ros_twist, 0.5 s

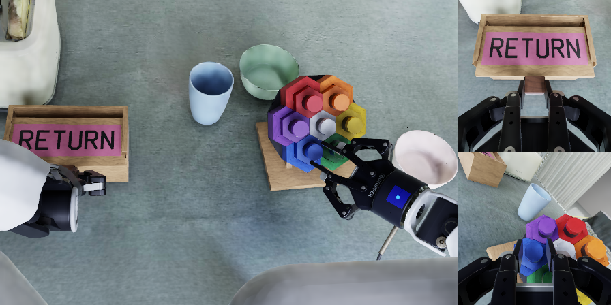R 429 -121 110, 74 60 -30, 65 -51 57, 33. L 421 282 90, 65 -2 -76, -2 -100 0, 30. Camera -24 178 845, 53 -17 -83, -11 -99 13

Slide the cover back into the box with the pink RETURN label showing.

right_twist: {linear: {x: 0.000, y: 0.000, z: 0.000}, angular: {x: 0.00, y: 0.00, z: 0.00}}
right_gripper: {position: 0.032}
left_twist: {linear: {x: 0.018, y: -0.001, z: 0.000}, angular: {x: 0.00, y: 0.00, z: 0.00}}
left_gripper: {position: 0.025}
